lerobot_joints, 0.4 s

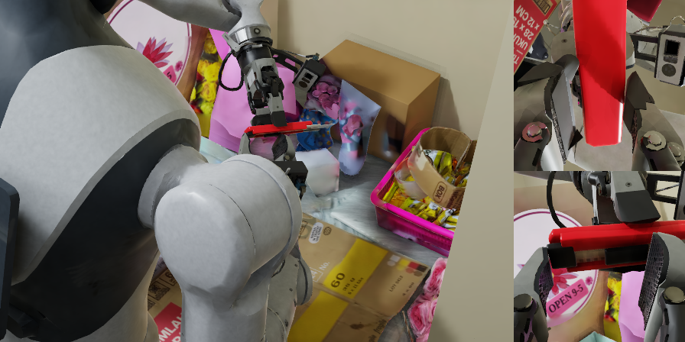R joints -94 -83 68 -90 -82 -33 -43, 373 -4 317, 60 57 56, 78 -58 -24, 59. L joints -10 -73 32 -55 -81 -15 -78, 408 -6 324, -49 -71 -50, -15 -50 85, 26. Camera -407 -591 1096, 60 46 -66, 61 -79 0
{"right_j1.pos": -93.8, "right_j2.pos": -82.9, "right_j3.pos": 68.1, "right_j4.pos": -89.7, "right_j5.pos": -81.8, "right_j6.pos": -33.3, "right_j7.pos": -42.9, "right_grip.pos": 49, "left_j1.pos": -10.4, "left_j2.pos": -73.3, "left_j3.pos": 31.7, "left_j4.pos": -54.9, "left_j5.pos": -81.1, "left_j6.pos": -15.0, "left_j7.pos": -78.5, "left_grip.pos": 22}

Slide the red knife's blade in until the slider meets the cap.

{"right_j1.pos": -97.0, "right_j2.pos": -84.2, "right_j3.pos": 67.8, "right_j4.pos": -92.2, "right_j5.pos": -81.8, "right_j6.pos": -30.8, "right_j7.pos": -41.6, "right_grip.pos": 30, "left_j1.pos": -10.4, "left_j2.pos": -73.3, "left_j3.pos": 31.7, "left_j4.pos": -54.8, "left_j5.pos": -81.1, "left_j6.pos": -15.0, "left_j7.pos": -78.5, "left_grip.pos": 12}
